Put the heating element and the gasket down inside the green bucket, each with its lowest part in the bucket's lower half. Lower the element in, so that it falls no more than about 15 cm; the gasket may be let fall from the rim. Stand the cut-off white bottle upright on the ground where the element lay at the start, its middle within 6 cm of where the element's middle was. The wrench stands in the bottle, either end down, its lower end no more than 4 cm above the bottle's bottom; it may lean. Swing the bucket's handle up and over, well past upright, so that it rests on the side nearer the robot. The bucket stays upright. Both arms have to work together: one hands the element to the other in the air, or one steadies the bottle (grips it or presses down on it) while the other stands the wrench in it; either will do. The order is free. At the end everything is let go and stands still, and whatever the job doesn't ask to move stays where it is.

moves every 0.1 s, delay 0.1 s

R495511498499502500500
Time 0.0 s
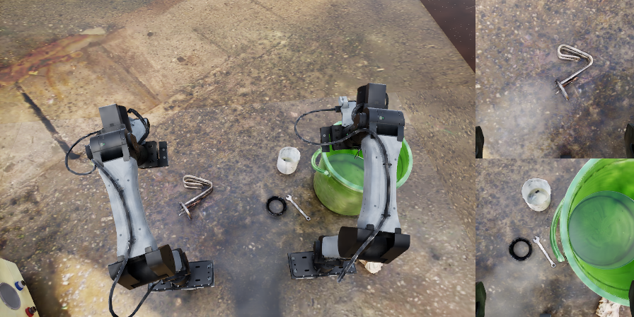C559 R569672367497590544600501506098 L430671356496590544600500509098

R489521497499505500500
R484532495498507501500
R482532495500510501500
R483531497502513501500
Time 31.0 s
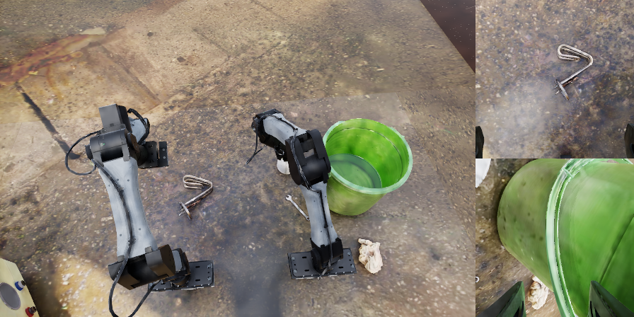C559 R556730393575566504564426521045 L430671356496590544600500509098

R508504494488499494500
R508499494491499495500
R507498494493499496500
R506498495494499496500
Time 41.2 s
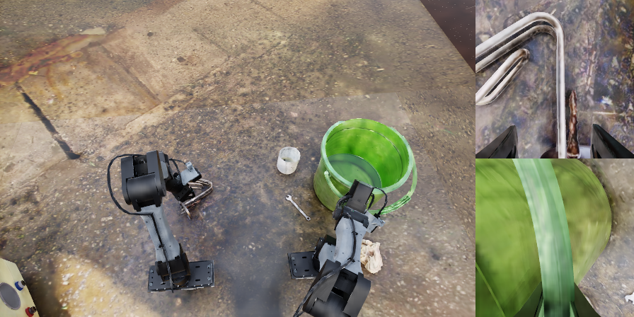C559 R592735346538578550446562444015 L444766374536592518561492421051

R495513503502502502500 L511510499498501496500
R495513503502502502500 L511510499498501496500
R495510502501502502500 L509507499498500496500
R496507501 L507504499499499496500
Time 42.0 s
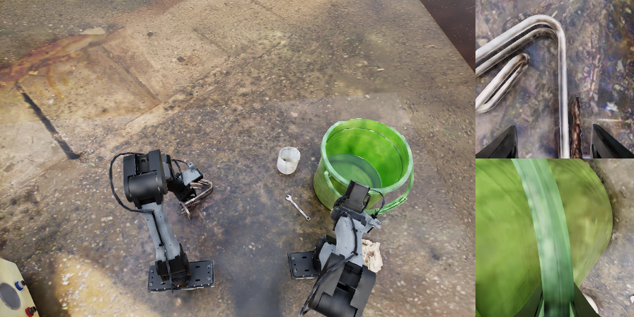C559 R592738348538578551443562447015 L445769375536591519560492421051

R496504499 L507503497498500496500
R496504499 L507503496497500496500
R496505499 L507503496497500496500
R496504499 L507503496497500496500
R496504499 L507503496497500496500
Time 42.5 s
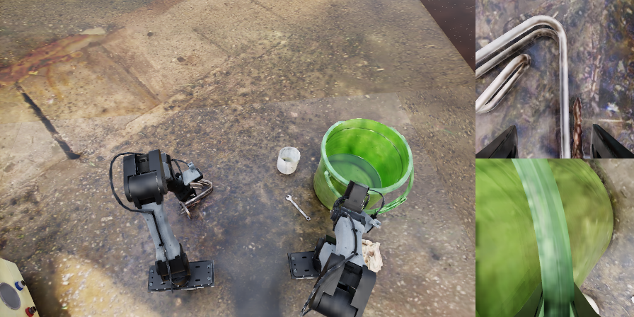C559 R592738348538577551443563447015 L445769375536591519560493421051

R496504499 L507503496497500496500
R496504499 L507503496497500496500
R496504499 L507502496497500497500
R496504499 L505500497498500497500
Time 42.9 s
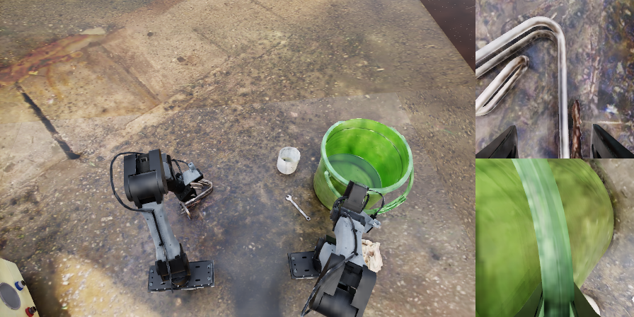C559 R592738348539577551443563448015 L445769375537591518560491421051

R496504499 L503500498
R497503498 L501500498
R497503498
R497503498
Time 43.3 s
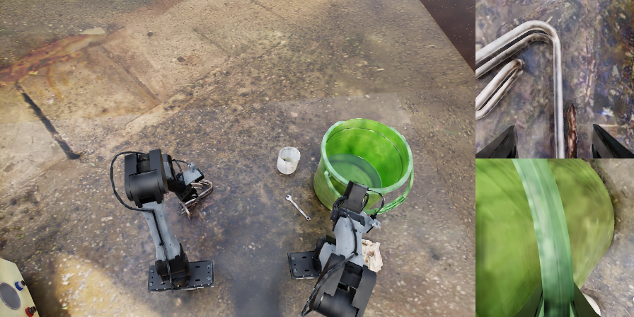C559 R592738348539577551443563448015 L446769375539591518560490421051

R497503498
R497503498
R497503498
R497503498
R497503498
R497503498
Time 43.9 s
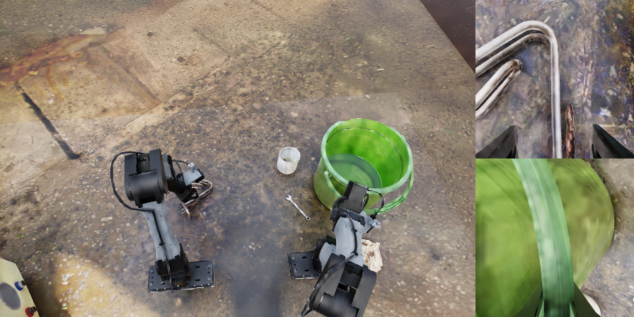C559 R592738348539577551443563448015 L447769374539590517560489421051

R498503498
R498502499500499501525 L505509502
R498502499500499501525 L510518504
R501499500500500500516 L514528507
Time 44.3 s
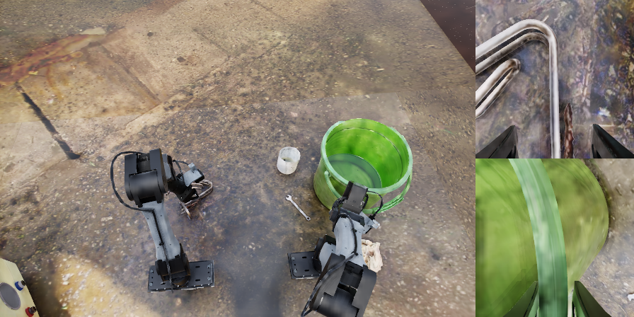C559 R589742346534580549441559444038 L448772373540591515560487421051

R508491506503501497500 L517532511502501501500
R505480502503501496500 L513529514504500501500
R502470497504501496500 L509524516505499502500
R496459493502500495500 L505519515505498502500
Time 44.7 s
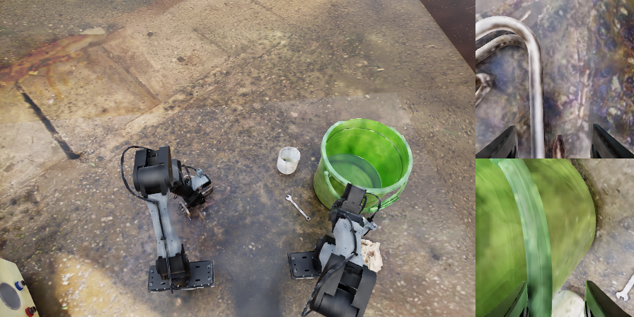C559 R588741345534580549441559444039 L453781373541591512558485420051

R492453490500499495500 L504516515504498502500
R495455492500501495500 L502512513504499502500
R496456492498502494500 L502511510503499502500
R494456493498501494500 L502511508503499502500
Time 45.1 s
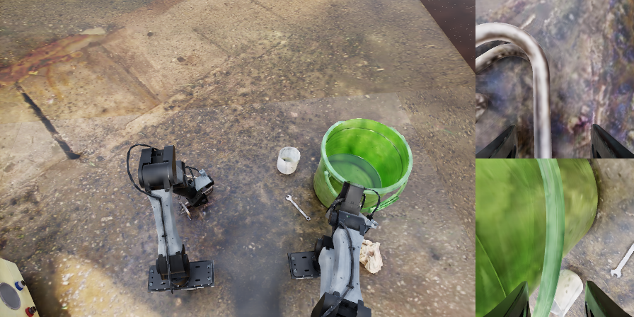C559 R582730343531580552446560441039 L455787376541590514558486420051

R492449496499500492500 L502512507502499502500
R500456498502503492500 L501511504
R499463501502500495505 L500511500
R497467504502497498505 L500511496499499503500
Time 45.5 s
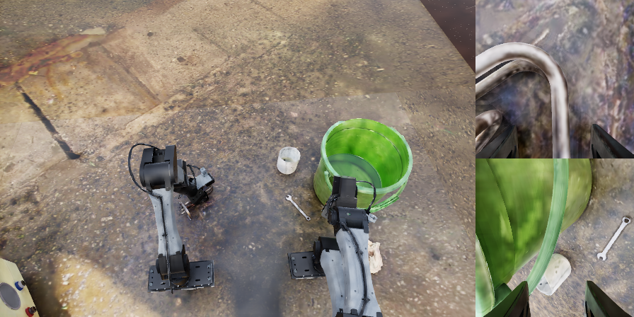C559 R575720341527582550452557433041 L456787379541589518559489420051

R494469510502491500507 L499510494498499503491
R491473516503486502505 L499509494498499503491
R491480517501481502507 L498509492497500503482
R491481519501477501505 L498508491497500503482
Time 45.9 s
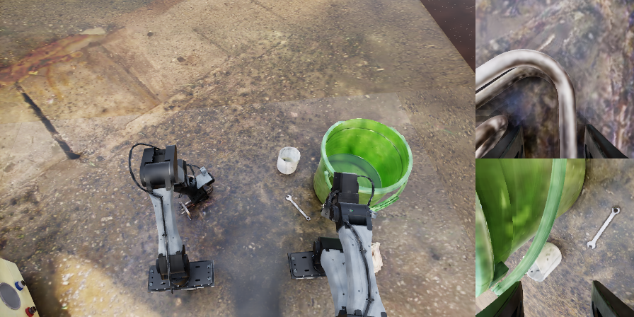C559 R571717341517586549458551425049 L456787380541589519559490420037

R490479522502475500506 L498508491497500503482
R489479523503473499500 L498508491497500503482
R490479523504472499506 L497496492497500504485
R491479523504472499505 L496485492497499504489
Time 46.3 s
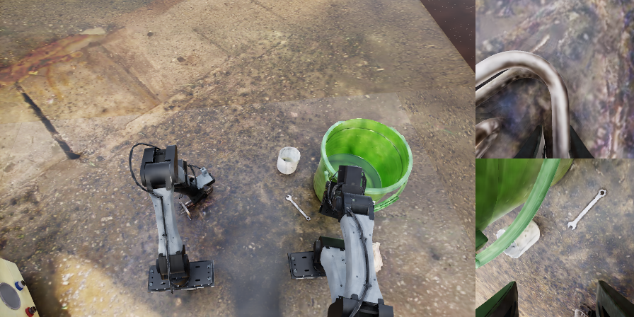C559 R565717343499589545476543413056 L457788379543589517558487420008

R493479523505474498507 L495470495499500504492
R494480522505475498505 L496456496500500504493
R497481520506480498500 L498452501502501503495
R498481520507481498500 L503449503504503502495
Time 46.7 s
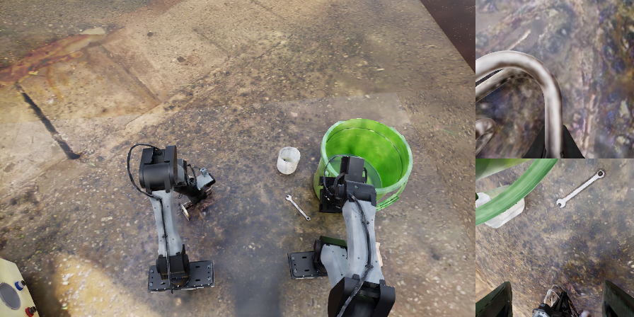C559 R560716345485591539497539408062 L457780377542590514558485420008

R498481521507482498500 L509451498505506501494
R499482521508482498500 L514453492504509500494
R499482522508483498507 L521455487504512499494
R498483521508483498507 L525456487506514497494
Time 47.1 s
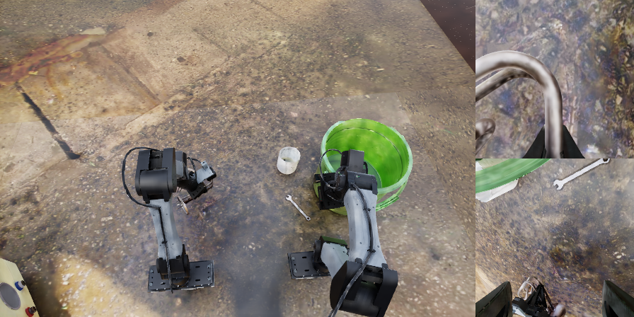C559 R557715347476591534510537408063 L459769376542589515555488417008

R498483522509482498500 L529455487507516496494
R501483520509487498500 L521465491506512496494
R500484520510487498500 L522465491506513496494
R498484520510486499500 L524464490507514495494
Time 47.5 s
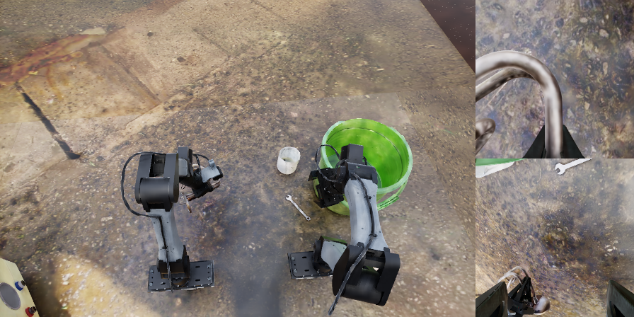C559 R555715348468590529524537410068 L468759373547587511542489410008

R497484522510483500500 L528459487508516495494
R499485521509487499500 L524464491508513495494
R498486521510486499506 L524463491508513495494
R497485521511485500506 L525463489507514495494
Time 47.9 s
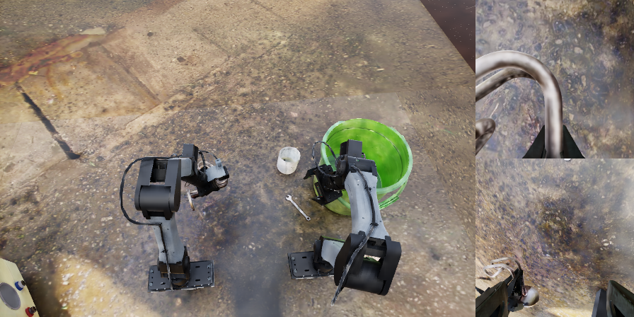C559 R552714350461589525534539415070 L475750370552585508529491405008

R495485523511483501500 L528458487508516494494
R498486521511487500500 L523463492508513494494
R497486521512487501500 L524460495509513494494
R496486521512486502500 L526458496510514494494
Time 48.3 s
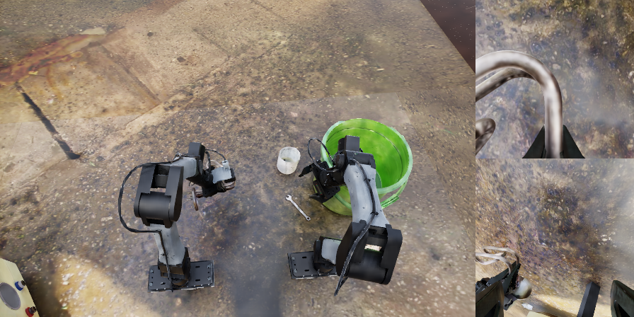C559 R549713352454586521544543421073 L482744365556583502517492402008

R494486523513484503500 L530452495511515493494
R497487522512488502500 L526457498511513493494
R495487522513487503505 L525457496510513492494
R493486523514485504505 L526457494510514493494
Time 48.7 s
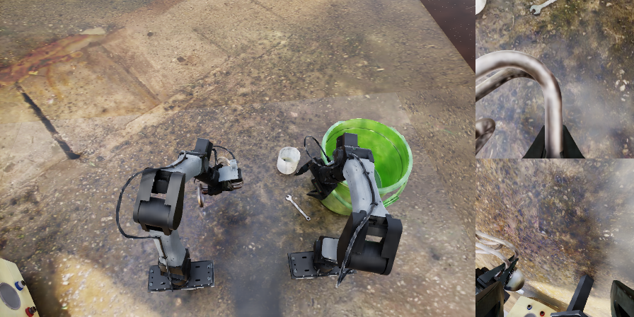C559 R547713353448583518550547427074 L489736363559581499505495400008

R493487523514485504500 L525458494510513493494
R490486524517483506500 L528454494511514492494
R488486525519481508500 L527454494510513492494
R485485528521479511500 L523458496510512492494
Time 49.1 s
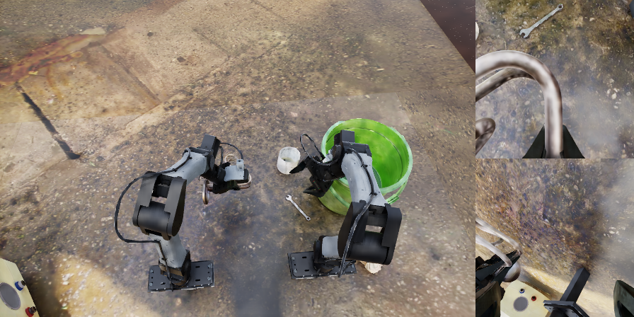C559 R542712356438578513557556439077 L496728360561579494492499400008

R484485529522479512500 L520462496509510493494
R484484529524480514500 L513469499508507494494
R484484529526480515500 L508474501507504495494
R484484530527481516500 L506477503507503495494
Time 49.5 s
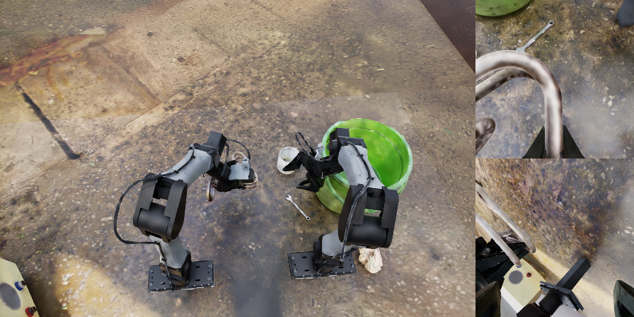C559 R536711359426566508557570457077 L500724358563577491485501401008

R483484530527481516500 L506478504508502495494
R483483530528482516500 L506478505508502495494
R484483529527483516500 L506478505508502495494
R490485524523488513500 L506478505508502495494
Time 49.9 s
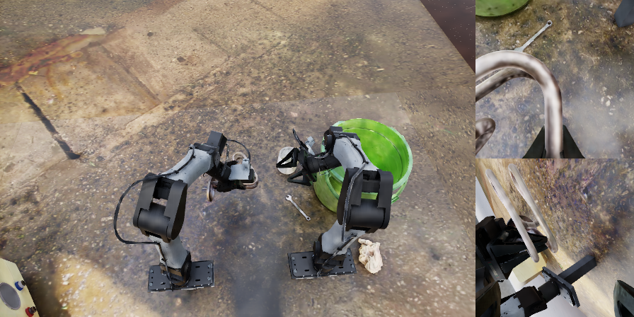C559 R530710364415552503551584479077 L500724357562578491485500401008

R491486521520489512500 L506478505508502495494
R492487518518491510500 L506478505508502495494
R493487518517491510500 L506478505508502495494
R496489515515494508500 L506480505507502495494
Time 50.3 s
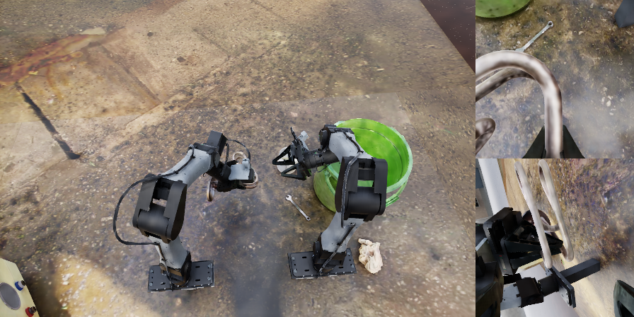C559 R527709367410543498543590493077 L500722358563577492485503401008

R497490515514495507500 L505487504505502496494
R496490515513494507500 L503495503503501498494
R496491516512494507500
R497492515512495507500
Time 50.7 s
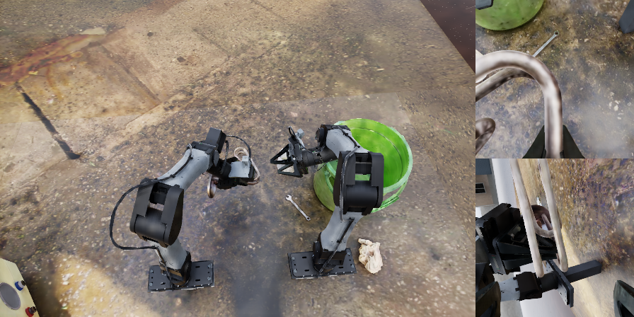C559 R525708368407537495537593502077 L501718359566575494483507402008

R498492513511496506500
R499492511510498505500
R501492512509499504500
R502493511507500503500
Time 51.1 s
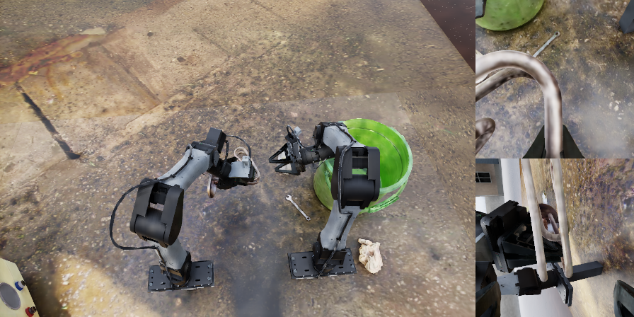C559 R523708369406534493533594507077 L502718359566575495483508402008

R503494511506500502500
R503495512506501502500
R503495512506501501500
R503495512506501501500 L499501499
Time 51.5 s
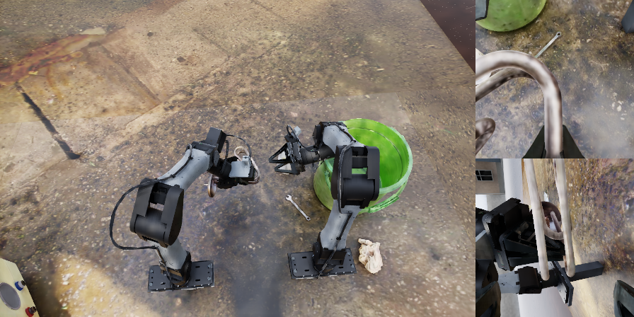C559 R523707369406533493533594507077 L502718359566575495483509402008

R503496512506501501500 L499501499
R503496512506501501500 L499502499
R503496512506501501500 L499501499
R503495512506501501500 L499501499
R503495512506501501500 L499501499
R503496510505501501500 L499502498
R503498509504501501500 L499502498
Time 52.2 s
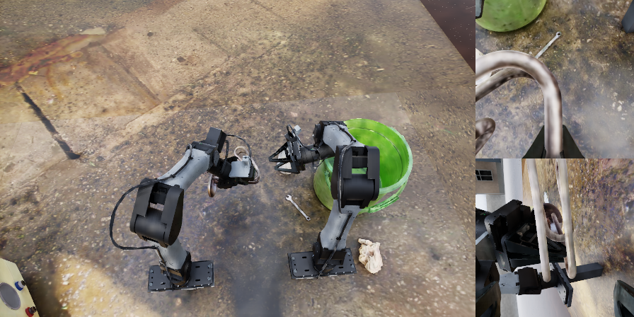C559 R523707369406533493533594508077 L502718359566575495483509402008

R503498509504501501500 L499502499
R503498509504501501500 L499502498
R503498509504501501500 L499502499
R503497508504501501500 L499502499
R503498507504501501500 L499501498
R502498505503501501500 L499502499
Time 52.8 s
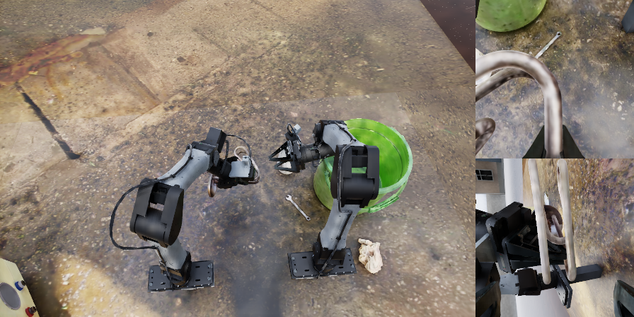C559 R523707370406533493532594510077 L502718359566575495483509402008

R502499504 L499502499
R502499504 L499502499
R502499504 L499502498
R502500504 L499501498
R502500504 L499501499
R502500503 L499502499
R502500503 L499502499
R502500503 L499501498
R502500503 L499501499
R502500503 L499502498
R502500503 L499502498
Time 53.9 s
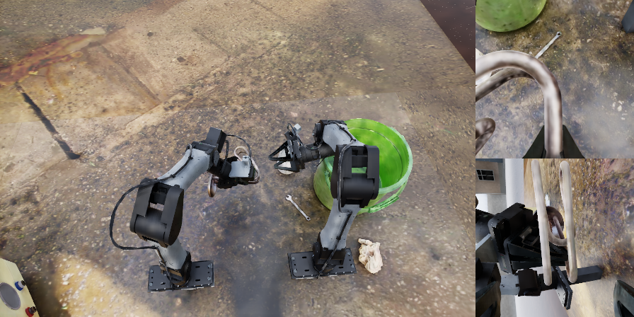C559 R523707371406532494532594511077 L502718359566575495483509402008

R502500502 L499502498
R502500502 L499502498
L499501498
L499502499
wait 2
R490503500
R479507500
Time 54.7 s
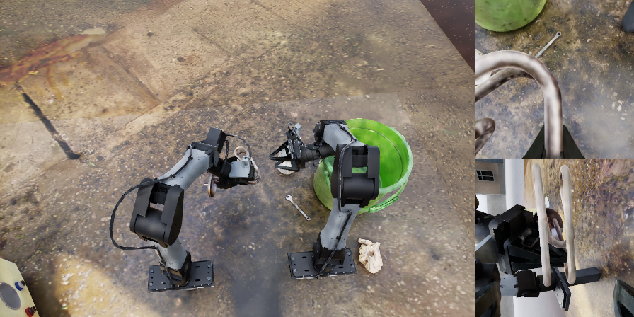C559 R524707372406532495532594512077 L502718359566575495483509402008

R466511499
R456511497
R466503500
R470501505503502500500
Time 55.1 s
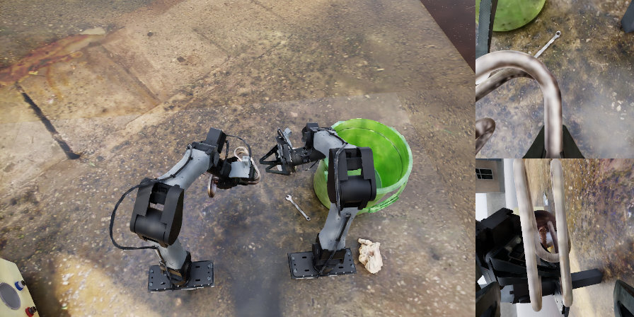C559 R512712369406533492532594510077 L502718359566575495483508402008

R472501507503503501500
R472503503502502500500
R472502501
R482498504503502500491
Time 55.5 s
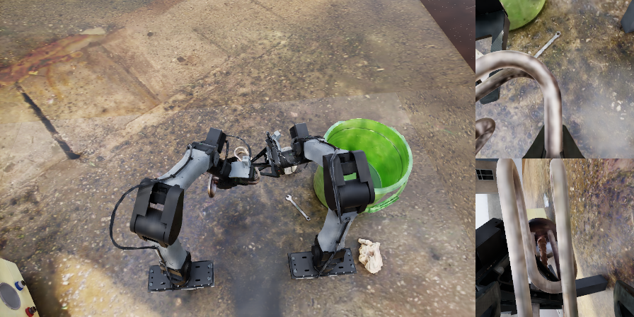C559 R505715369406532492531595508077 L502718359566575495483508402008

R491496505504503499491
R496496503504503499482
R497496501504502498482
R498497499503501498482
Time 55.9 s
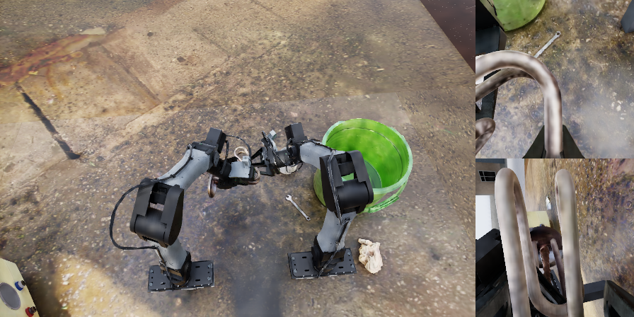C559 R503715371405531494530595509055 L502718359566575495483508402008

R498497498503501498482
R498497498503501498482
R498497498503501498482
R499499499502501497482
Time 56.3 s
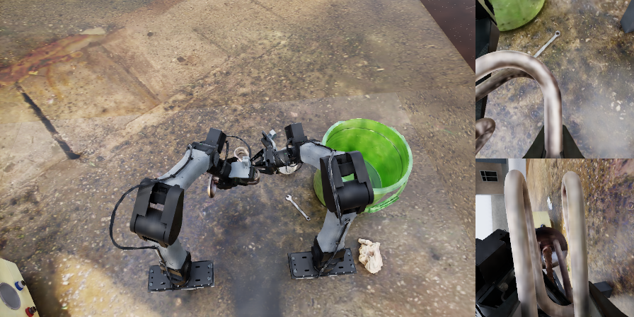C559 R503714371405530494530595509035 L502719359566575495483508402008

R499500499502501497482
R499500499502501497491
R499500499501501497491
R499500499501502497491 L500499500500500500534
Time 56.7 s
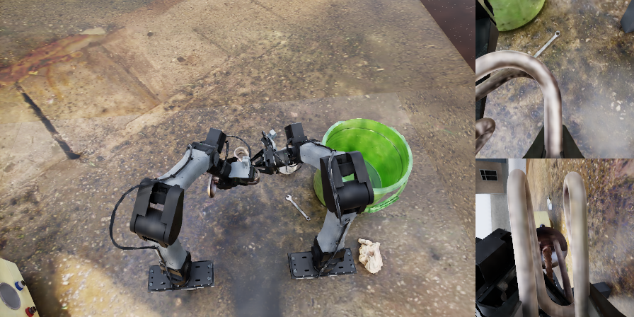C559 R503714371405530494530595511034 L502719359566575495483508402008

R499500499501502497490 L500499500500500500534
R499498498 L500500500500500500525
R497492497
R496489496501499503490
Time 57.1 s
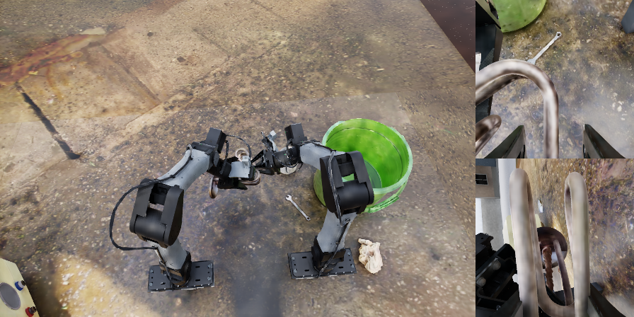C559 R504717372407536496535593510034 L502718359566575496483509402040

R496488495501498504490
R495488495501498504490
R495487495501498504490 L489490500
R495487496501498504490 L479479500
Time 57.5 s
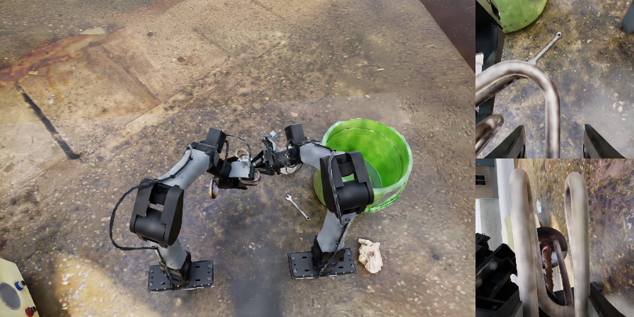C559 R504717371407537496536593509034 L502718359566575495483509402040

R495487496502498504490 L481479500
R495487497502498504490 L477473499
R495487497502498504490 L475473495497501501500
R495486497502498505490 L477476495496501501500
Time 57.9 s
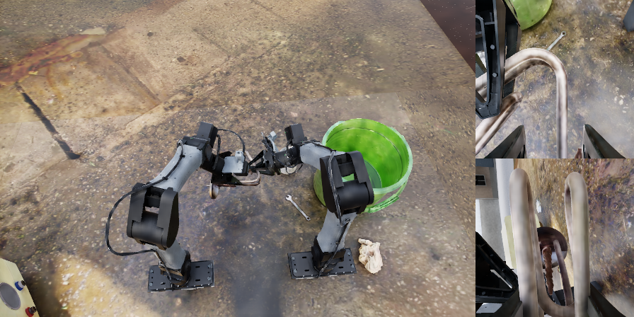C559 R504718371407537496537593508034 L496711361567575498484512402040

R506483497502498505490 L475475494496501501500
R517479498503498505490 L476475491496502501500
R528473499503499505490 L481482491487492501500
R536467501503499505490 L489490491478481501500
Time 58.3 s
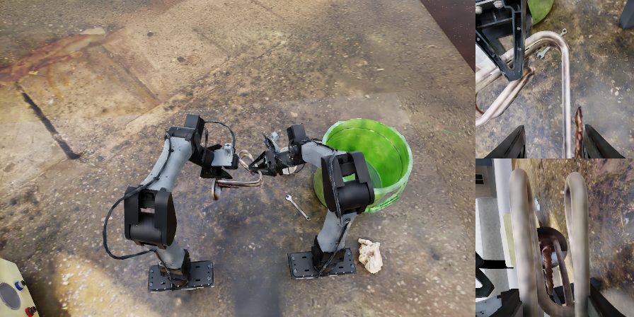C559 R509716372408538496538592509034 L488701363567575499485512402040

R536468497502499506490 L496498490470474502500
R533466492500500505490 L498500492465467502500
R530464487497503504490 L499500495463463502500
R529460488496506503490 L499500497462460502500
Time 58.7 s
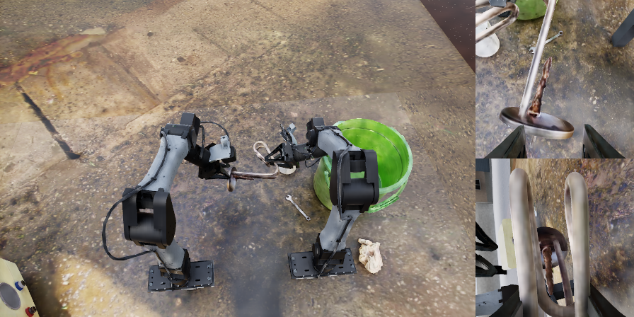C559 R522710375408539501539591511034 L487701361566575496511485402040

R519465490498505503490 L499500497470469502500
R519460491499508501490 L499500497468466502500
R519455491499511499490 L499500497464463502500
R522451493499514499490 L499500498463461502500
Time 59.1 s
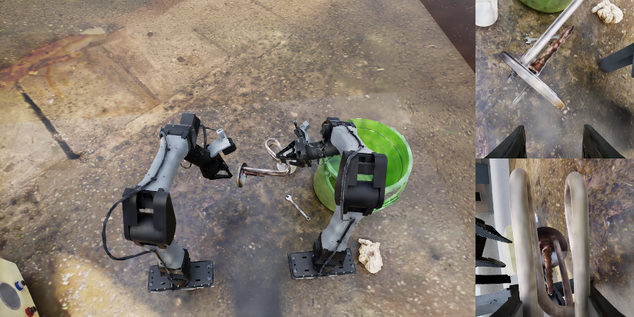C559 R530704374409542507542591506034 L487701361567574496541459418040

R527450496498517498490 L499500498460457503500
R529454497497518498490 L499500498457454503500
R525460496496517498490 L498500498460457503500
R527463495496517498490 L503505502474469502507
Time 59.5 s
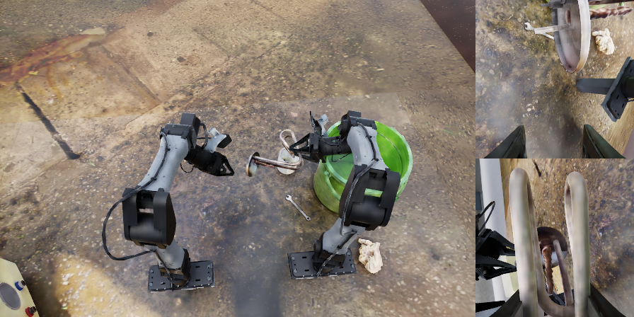C559 R542694375415547523548588498034 L487701360567574496567437459040

R529464495496518497490 L507510506488481501507
R527466496497516497490 L509512507496490501500
R529466496498517497490 L514519512505495501540
R530467496498517497490 L518524518511497501540
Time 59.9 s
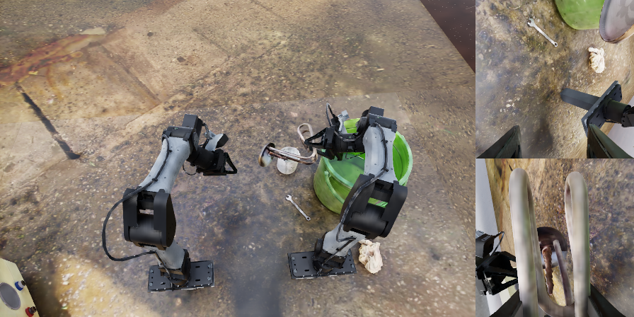C559 R553688376423554535553584487034 L489704361568573499571434474065

R528469495498516497490 L518526520513497502534
R531469496499517496490 L519527526517497502513
R532469496499517496490 L520527532520496502507
R529470496500517496490 L519525531520496502500
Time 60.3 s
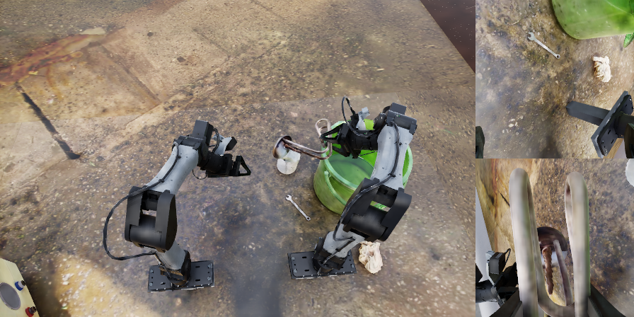C559 R565683377434560546554580474034 L496712364568573506570437465098

R531470497501517495490 L520525533521496502500
R532472497501517495490 L521526536523496502500
R531472498501517495490 L519527535521495502500
R534473499501517494490 L520531536521495502500
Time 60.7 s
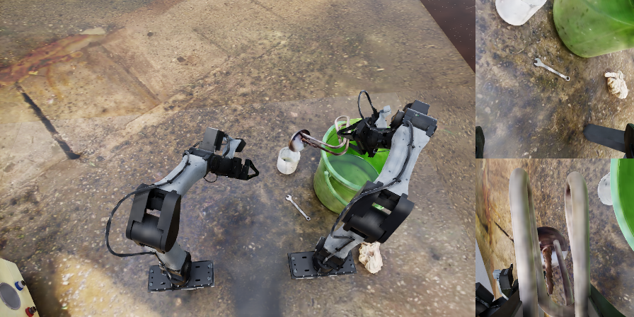C559 R577678377447565555554576463034 L504719370569570519569445453098

R536475501501518494490 L521531537522495501500
R534477501501517495490 L520528536521495501500
R537479503500518495490 L520527536522495501500
R540480504500518494490 L521525537523495500500
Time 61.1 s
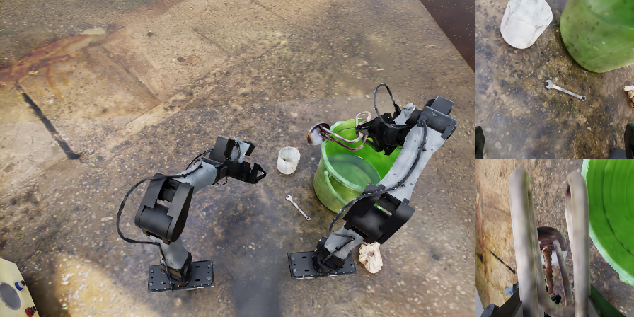C559 R587673377459568561553572454034 L510727375569567528569452445098

R538479504500517494490 L520524535522495500500
R541480504501518493490 L521526535523495500500
R542481504500519492490 L522525536525495500500
R538483504501518492490 L519521533523495500500
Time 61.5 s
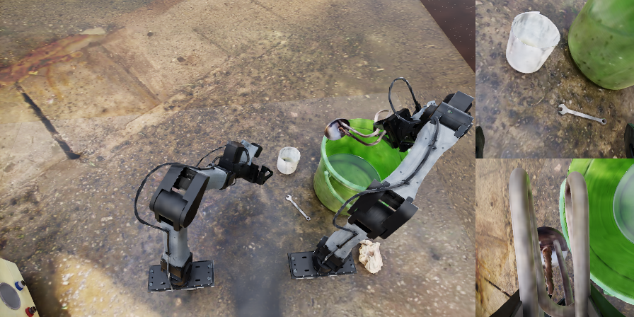C559 R601670378476573564548566442034 L518737383569560540568464437098

R534498506499516490490 L519521532524495500500
R529513507497514488490 L521519534526495499500
R526518509497512488490 L520515534525495499500
R519524509497509487490 L519511533524496499500
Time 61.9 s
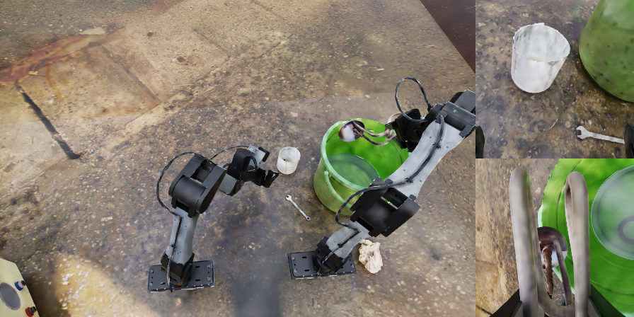C559 R610677377488580559543558430034 L525748388569554549568475431098

R511523511498505486490 L517505532523495498500
R505525513499503485490 L517504532523495497500
R504509511502503486490 L511504525518495498500
R506506511504503485490 L508506520516496499500
